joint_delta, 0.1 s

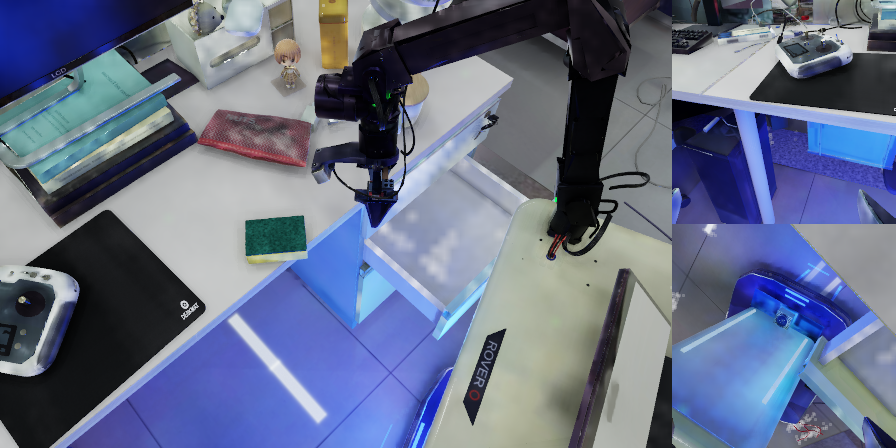R joints 15 105 76 -64 -21 -8, 287 -157 66, -19 33 -92, 34 -86 -38, 87. L joints -4 0 0 -9 -7 4, 235 301 121, 98 5 -19, 4 -100 -8, 87. Camera 141 270 724, 24 -47 -85, -89 -46 0

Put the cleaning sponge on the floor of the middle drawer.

R580592695442596537501
